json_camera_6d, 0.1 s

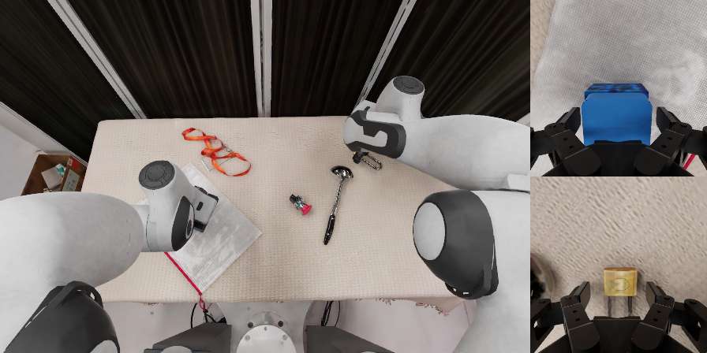R 328 -78 949, 0 40 91, 67 -68 30, 63. L -207 124 848, 1 39 92, -36 86 -36, 85. Camera 867, -1 -39 -92
{"right": {"position": [0.328, -0.078, 0.949], "rotation": [-0.740, -0.615, 0.272, 0.672, -0.677, 0.299], "gripper": 0.063}, "left": {"position": [-0.207, 0.124, 0.848], "rotation": [0.932, 0.331, -0.148, -0.363, 0.858, -0.364], "gripper": 0.085}}

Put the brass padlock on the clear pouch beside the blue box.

{"right": {"position": [0.329, -0.082, 0.952], "rotation": [-0.734, -0.623, 0.270, 0.679, -0.676, 0.288], "gripper": 0.064}, "left": {"position": [-0.207, 0.124, 0.848], "rotation": [0.932, 0.331, -0.148, -0.362, 0.859, -0.363], "gripper": 0.085}}
